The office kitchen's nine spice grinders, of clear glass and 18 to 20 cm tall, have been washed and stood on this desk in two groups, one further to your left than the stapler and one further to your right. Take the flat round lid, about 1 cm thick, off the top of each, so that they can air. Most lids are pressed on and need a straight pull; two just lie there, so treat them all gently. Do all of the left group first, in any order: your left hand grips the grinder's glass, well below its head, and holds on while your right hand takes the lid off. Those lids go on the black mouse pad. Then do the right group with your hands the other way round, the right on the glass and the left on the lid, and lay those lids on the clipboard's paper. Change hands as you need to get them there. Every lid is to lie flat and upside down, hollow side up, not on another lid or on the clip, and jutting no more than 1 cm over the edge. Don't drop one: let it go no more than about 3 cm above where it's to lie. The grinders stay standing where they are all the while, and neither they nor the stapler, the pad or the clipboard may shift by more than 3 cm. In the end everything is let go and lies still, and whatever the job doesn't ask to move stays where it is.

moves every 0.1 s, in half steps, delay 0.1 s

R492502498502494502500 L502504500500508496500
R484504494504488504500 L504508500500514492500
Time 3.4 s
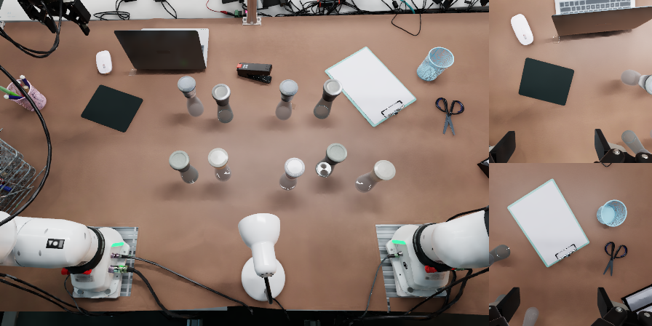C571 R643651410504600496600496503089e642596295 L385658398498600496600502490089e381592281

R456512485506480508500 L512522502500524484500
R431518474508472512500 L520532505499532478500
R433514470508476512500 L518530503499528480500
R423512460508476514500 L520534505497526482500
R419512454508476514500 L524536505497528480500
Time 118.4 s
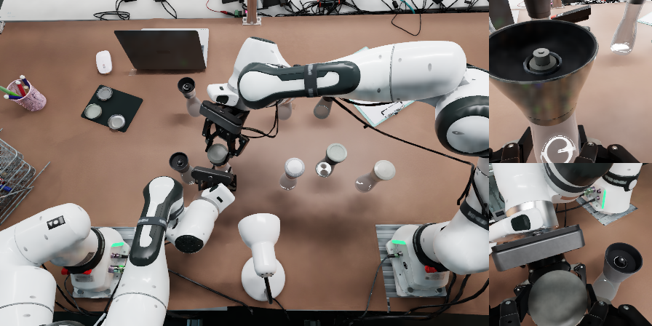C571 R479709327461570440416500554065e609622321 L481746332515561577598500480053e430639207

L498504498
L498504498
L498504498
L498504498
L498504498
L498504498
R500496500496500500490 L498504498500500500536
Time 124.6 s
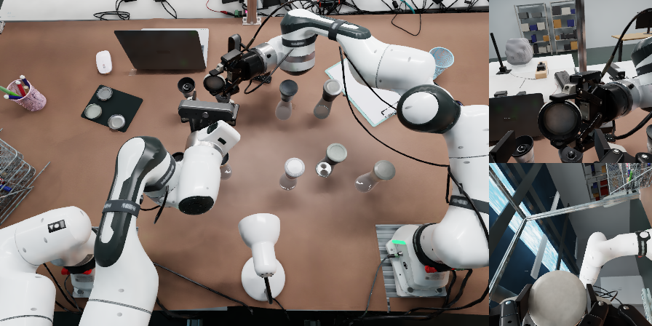C571 R477676370428471437490594468065e613659341 L480674364501531595599509496089e426637204

L496502500
L496506500
L496508500
L496508500
L498508498
L500508498
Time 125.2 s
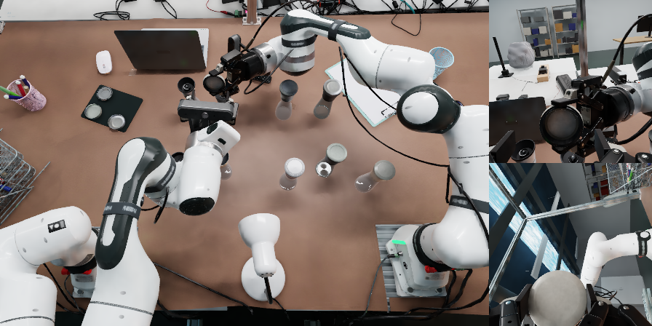C571 R477676370428471437490594468065e613659341 L479673364500530596599510497089e426639203

L500508498
L502508498
L502508498
L504512512
L505518526
L507526546
L512532560
L518532563
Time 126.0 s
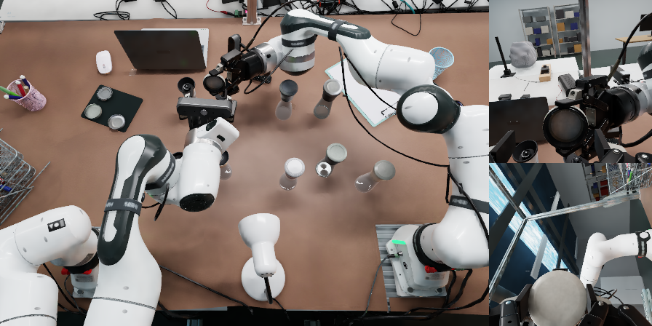C571 R477676370428471437490594468065e613659341 L478675369498530595599510499089e429639206

L520530559
L523524541496504498500
L523518525496504496500
L522514511496506496500
L520512501498506498500
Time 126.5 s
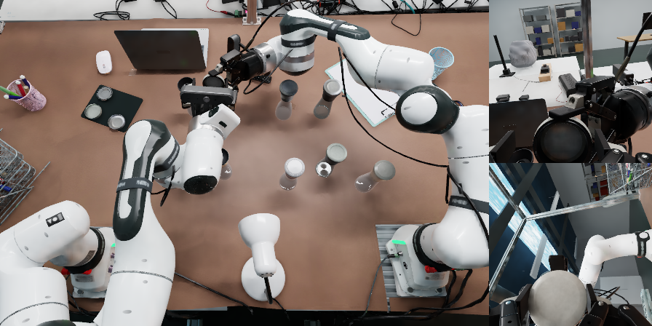C571 R476676370428472437490594469065e613659341 L478678377498530595599510499089e436639213

L516512498498506498500
L514512498
L512510498498504498460
L512510500498504498460
L510510500498502498460
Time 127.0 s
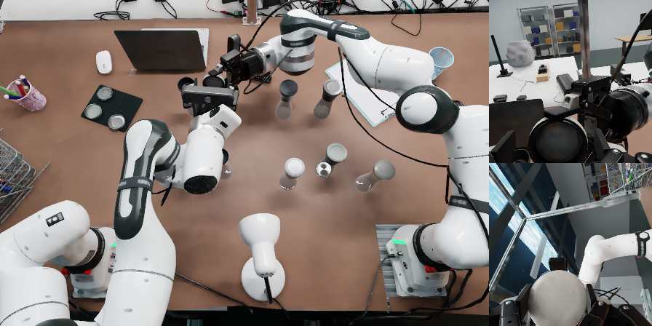C571 R476676370428472437490594469065e613659341 L479678376500530595599510497073e436639213

L506508502498502498460
L502506502498500498460
L502504502498500500460
R500496498 L502502502498500500460
R500496498
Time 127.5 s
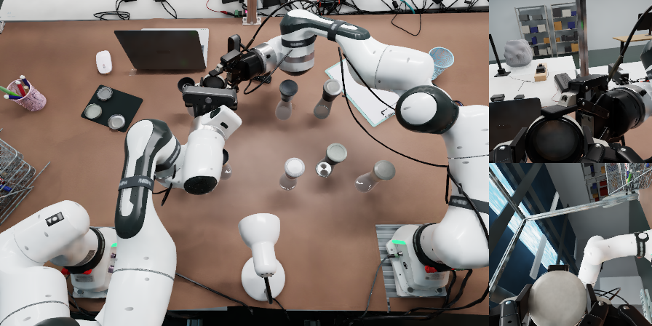C571 R476677371428472437491594469065e613660341 L480679377500531595600509497065e437638214

R500494498
R500494498
R500494498
R500494496500498502524
R500494496500498502524
R500494496500498502524
R500496498500500500518
R500504504500502498506
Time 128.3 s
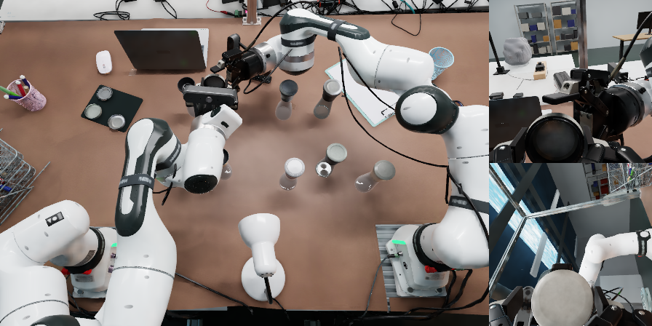C571 R476675370429471436490594469086e612660341 L481680377501532595600509496065e437638215

R502508506 L496494498
R502508506 L496494498
R502508506 L496494498
R502508506 L496494498
R502506506 L496494498
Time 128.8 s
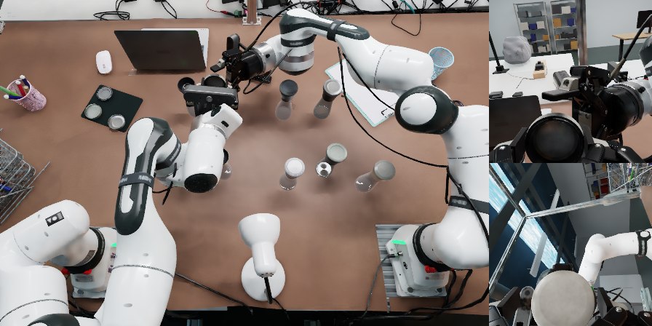C571 R476676370429471436490595469089e612660341 L481680377501532595600509496065e437637215

R502502504 L496494498
L496494498
R518506513 L497486476
R533512527 L495480452
R549518538502498500500 L492474430498500500490
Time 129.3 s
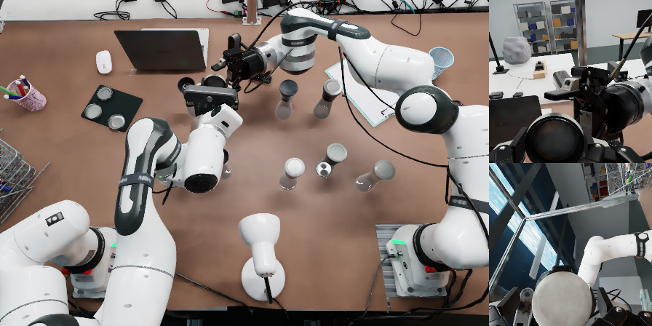C571 R477677372428472437490595469089e613660341 L481679376501532595599509496065e435637214

R561520542506496502500 L487472416492500500490
R565516540512494504500 L468482429484500502490
R563512538516494504500 L452496447474502503490
R565510534522496505500 L431524480460504503490
R567508532526496505500 L418548505450504502490
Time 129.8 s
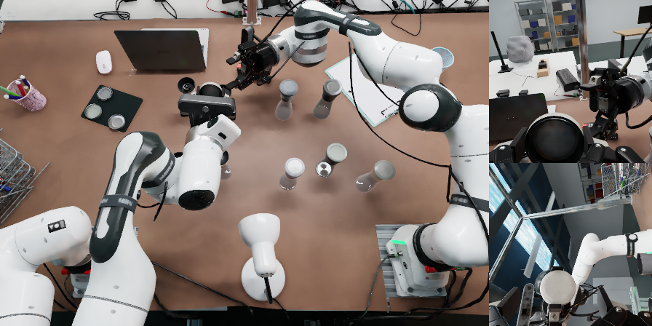C571 R488680380427476436491596475089e617661343 L478672365499535593599512497065e424632207

R553506522522496505500 L434558514452504501490
R552502516522494505500 L439570522452506501490
R550502512524494505500 L445572524452508499490
R552502510526494505500 L441570526454508501490
R538500505520494503500 L462554515464506499490
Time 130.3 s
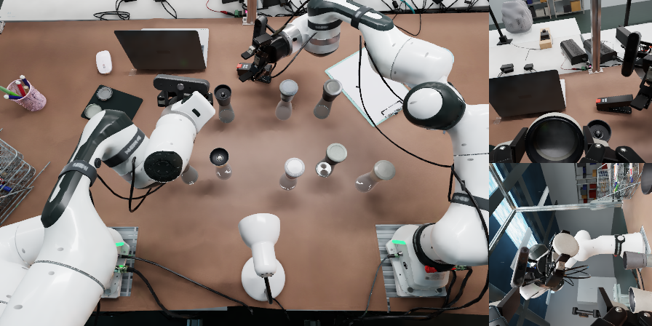C571 R498681386428484433489599488089e620661344 L461679371497558581599513494065e414612218

R540498505520494503500 L464556515466508497490
R540498503522494503500 L461556517468508497490
R546500503524494503500 L451558523466508499490
R540498501522494501500 L461550517472506499490
R540498503520494501500 L461554519472506497490
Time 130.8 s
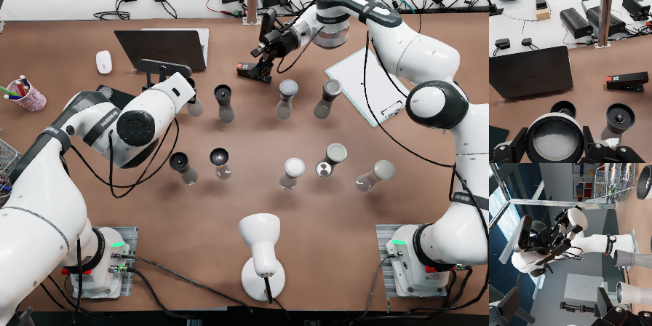C571 R504681389428489431487599497089e622661344 L450686375498571570599513490065e407601231

R540498503522494501500 L461556521472506497490
R544498503524494501500 L453558527472508497490
R536498499520494501500 L467546521478506497490
R538498499518494501500 L465548525478506495490
R538498499520494501500 L465550525476506497490
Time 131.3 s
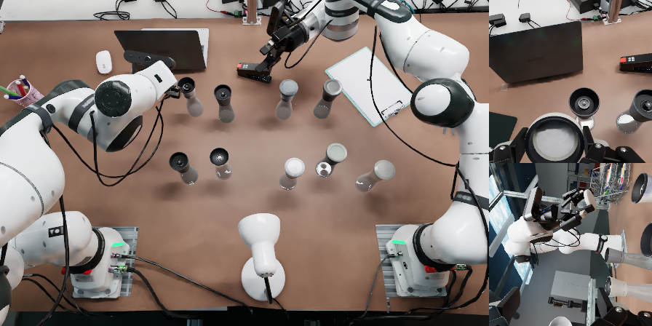C571 R510681392428495430487599507089e625659345 L438694380498581559598512487065e400595244

R542500501522494501500 L457552531476508497490
R536500499518494501500 L471540527480506495490
R536498499518494501500 L471542531480506495490
R538498499518494501500 L469546533480506495490
R540500501520492501500 L461550537478506495490
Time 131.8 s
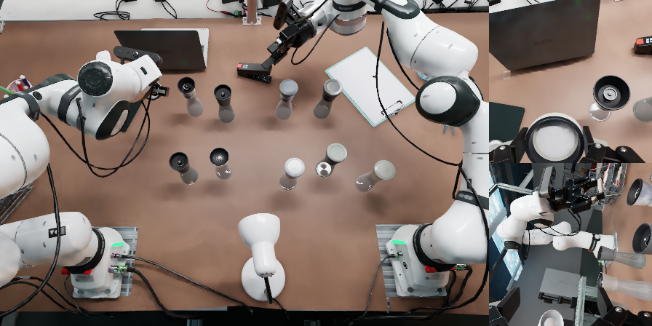C571 R516681394428501430486598516089e627657345 L427703384499587549598510483065e395592255

R536498499518492501500 L473540533482504495490
R536498501518494501500 L469542537482504495490
R538498501518494501500 L465544539482504495490
R542500501520494501500 L455548545480504495490
R536498499518494501500 L465538541484504496490
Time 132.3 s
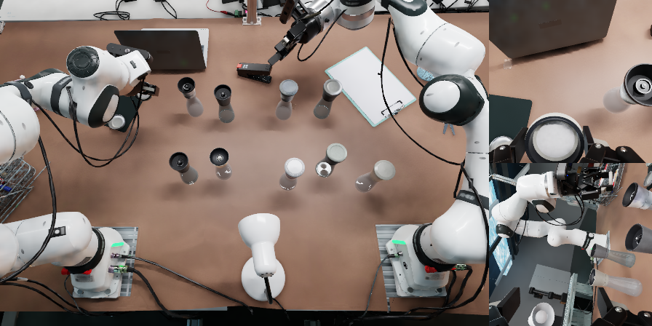C571 R521682396429506430485596524089e629656345 L416711387500592538598509480065e390591267

R538498499518494501500 L461542545484504496490
R540498499518492499500 L457546545482502495490
R544500499520492499500 L447550546482502495490
R536498497518494499500 L459540543486502496490
R538498501518494501500 L457544547486502498490
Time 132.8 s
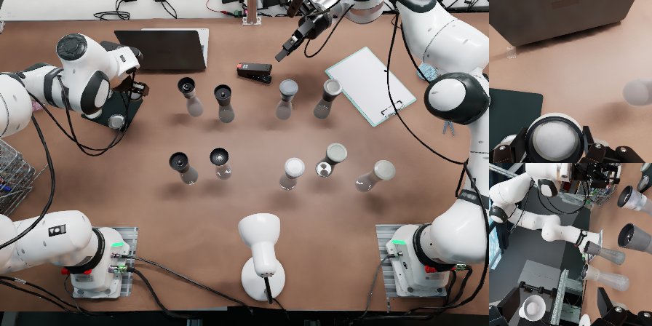C571 R527682398429512431484593532089e631654345 L405719392500596528597506477065e386592278

R542498499520494501500 L455548547484502498490
R548500501520492501500 L446552550482504499490
R540498497516492498500 L459542547486504500490
R542498497518492499500 L457550547486502500490
R542498499520494499500 L457558547486502500490
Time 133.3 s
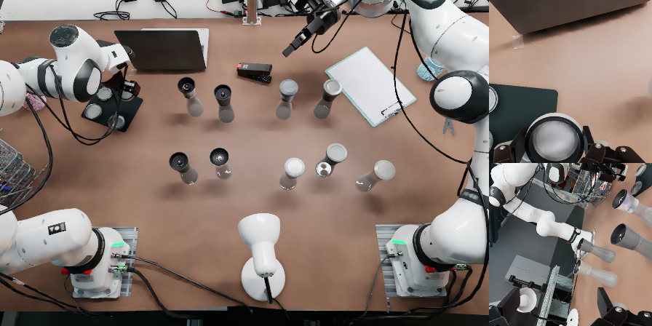C571 R532682401429518432483590541089e633651345 L395727396501598518597504475065e380595290

R546498501522494501500 L451566547484504500490
R540498497518494499500 L461554543488502500490
R540500495516492498500 L465562543488502498490
R540502493518492499500 L467570541486502500490
R540502493518492499500 L469574539486504500490
